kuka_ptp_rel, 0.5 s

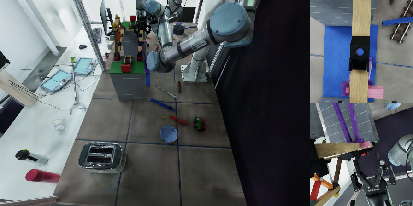R joints 55 -65 90 25 116 -124, 511 -170 464, 21 98 3, -94 19 28, 44. L joints -48 -162 -92 -53 -120 29, 536 13 406, 4 0 -100, -99 -12 -4, 70. Camera 384 1118 1019, 2 -57 -82, -100 -5 1

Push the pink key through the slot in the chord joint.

R: GRIP(44.0)
L: PTP_REL {A1 -0.14, A2 0.94, A3 0.43, A4 -0.52, A5 -1.22, A6 -0.64}
L: GRIP(70.9)
